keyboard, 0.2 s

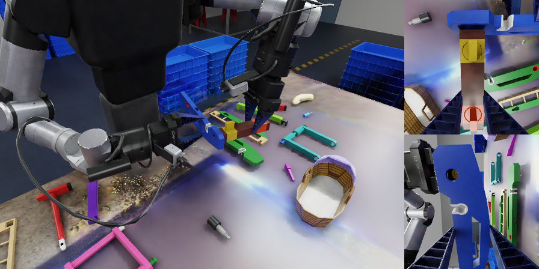R -2 407 576, 92 0 39, 0 100 0, 56. L 131 383 543, -24 97 -10, -40 0 92, 32. Camera 550, 0 60 80, 100 0 0

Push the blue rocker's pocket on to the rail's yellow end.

R> d3 w2 x41 L> x32
